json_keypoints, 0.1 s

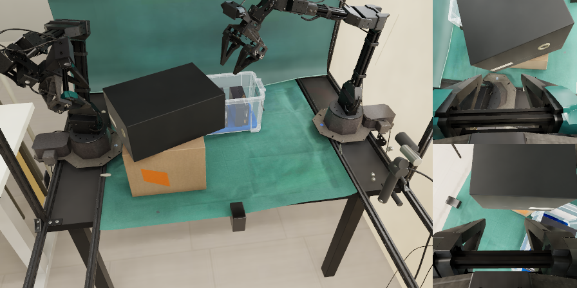R -52 -13 361, -27 57 -77, 91 43 0, 59. L -155 394 363, 34 -60 -72, -93 -13 -33, 60. Camera -985 157 909, 73 -10 -68, -14 -99 0
{"right": {"points": [-19.3, -82.3, 453.6, -87.4, -30.2, 360.8, -15.8, 3.4, 360.9]}, "left": {"points": [-195.7, 467.0, 449.6, -192.0, 389.3, 349.8, -117.5, 399.5, 376.5]}}

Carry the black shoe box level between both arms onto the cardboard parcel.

{"done": true}
